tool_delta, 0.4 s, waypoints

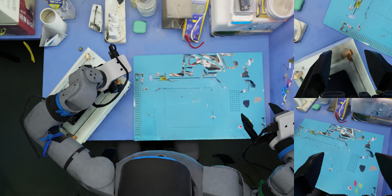R 283 652 14, -32 57 76, 94 7 35, 82. L -111 684 116, 33 92 19, 45 2 -89, 51. Camera 847, -4 100 8, 100 4 0

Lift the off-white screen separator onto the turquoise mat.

R500500500 L454493478502475511499
